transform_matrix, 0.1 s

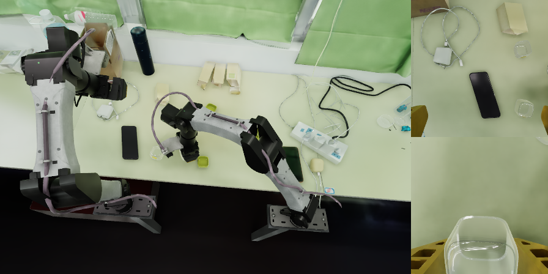R 212 110 24, -11 10 -99, 88 46 -5, 47. L 274 351 302, 50 -1 -86, -2 -100 -1, 94. Camera -161 25 852, 48 1 -88, 7 -100 2
right matrix: -0.454 0.885 -0.107 0.212 0.881 0.463 0.099 0.110 0.137 -0.049 -0.989 0.024; gripper: 0.047
left matrix: 0.863 -0.025 0.505 0.274 -0.025 -1.000 -0.006 0.351 0.505 -0.008 -0.863 0.302; gripper: 0.094

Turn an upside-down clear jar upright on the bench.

right matrix: -0.384 0.909 -0.159 0.216 0.888 0.411 0.207 0.114 0.254 -0.062 -0.965 0.060; gripper: 0.036
left matrix: 0.781 -0.182 0.597 0.264 -0.137 -0.983 -0.120 0.320 0.609 0.012 -0.793 0.299
